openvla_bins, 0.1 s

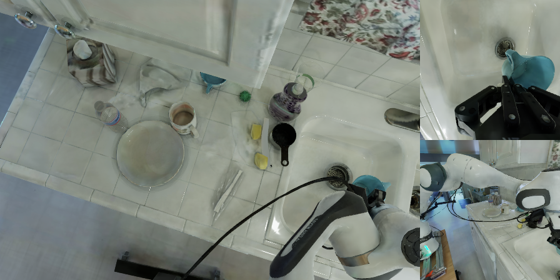R 445 193 865, 21 2 98, 30 -95 -5, 4. Camera 1191, 0 -22 -97

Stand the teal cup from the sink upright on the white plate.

117 124 125 128 126 119 0
